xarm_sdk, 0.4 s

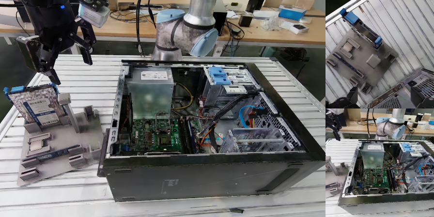R 413 -273 223, -2 1 -100, -83 56 2, 88. Camera 774 -112 468, -70 10 -71, 8 99 6
arm.set_servo_cartesian([412.6, -272.7, 223.3, 178.9, 0.0, -123.7])
arm.set_gripper_position(850)

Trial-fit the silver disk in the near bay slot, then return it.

arm.set_servo_cartesian([405.2, -342.2, 210.4, 179.6, 0.1, -96.5])
